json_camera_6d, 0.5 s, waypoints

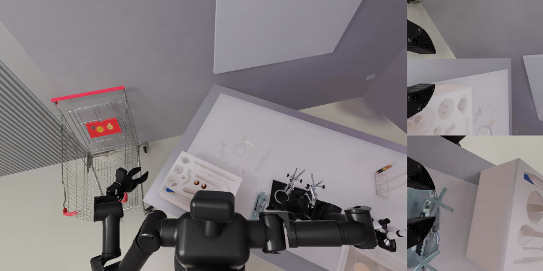R 374 453 1263, -64 26 72, 25 -82 51, 40. L -353 211 1268, 42 -35 83, 87 40 -27, 45. Camera 1478, -1 -53 -85
{"right": {"position": [0.374, 0.453, 1.263], "rotation": [-0.725, -0.507, -0.467, 0.247, -0.824, 0.511], "gripper": 0.040}, "left": {"position": [-0.353, 0.211, 1.268], "rotation": [0.239, -0.844, -0.479, 0.873, 0.403, -0.273], "gripper": 0.045}}

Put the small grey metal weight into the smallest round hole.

{"right": {"position": [0.491, 0.525, 1.333], "rotation": [-0.765, -0.548, -0.339, 0.347, -0.794, 0.498], "gripper": 0.041}, "left": {"position": [-0.353, 0.211, 1.268], "rotation": [0.240, -0.844, -0.480, 0.873, 0.403, -0.273], "gripper": 0.046}}
